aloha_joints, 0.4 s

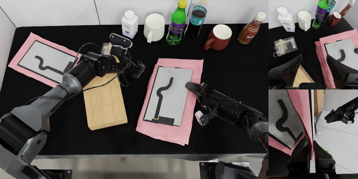R joints -16 77 -21 -77 -54 -62, 294 -203 136, 67 65 -36, 12 38 92, 6. L joints -37 103 -83 -14 35 2, 384 -5 152, 41 -49 -77, -53 -81 24, 78. Camera -11 -3 857, 39 0 -92, -4 -100 -1
[-0.638, 1.798, -1.440, -0.246, 0.609, 0.041, 0.78, -0.275, 1.350, -0.368, -1.345, -0.951, -1.084, 0.06]

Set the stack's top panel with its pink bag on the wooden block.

[-0.497, 1.552, -1.082, 0.238, 0.248, 0.199, 0.61, 0.146, 1.359, -0.552, -1.270, -0.693, -0.915, 0.00]
